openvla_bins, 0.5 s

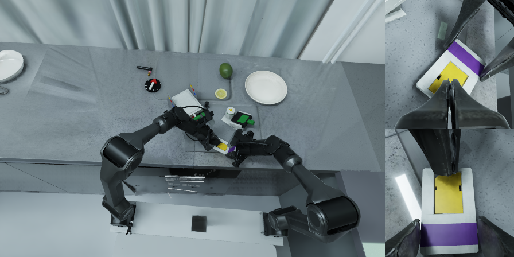R 155 85 914, -52 12 84, 46 -79 40, 53. L 99 54 910, 75 45 48, 13 62 -77, 0. Camera 873, 1 -47 -88

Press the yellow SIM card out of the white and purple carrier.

128 128 128 128 128 128 34 128 128 128 128 128 128 0
